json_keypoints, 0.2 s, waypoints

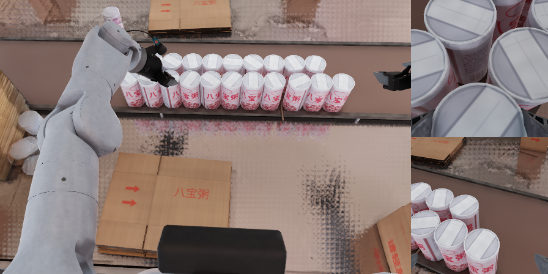R 560 -396 302, 76 33 -57, 39 -92 -2, 82. L 661 176 138, 36 -44 -82, -77 -63 0, 62. Camera 9 4 880, 51 6 -86, 6 -100 -3
{"right": {"points": [469.5, -435.1, 370.4, 540.5, -348.9, 303.2, 579.8, -442.9, 301.4]}, "left": {"points": [618.0, 228.2, 236.6, 629.3, 149.7, 137.7, 692.5, 201.5, 137.6]}}

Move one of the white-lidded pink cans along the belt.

{"left": {"points": [617.8, 228.8, 236.2, 644.9, 162.9, 137.6, 676.1, 188.5, 137.3]}}
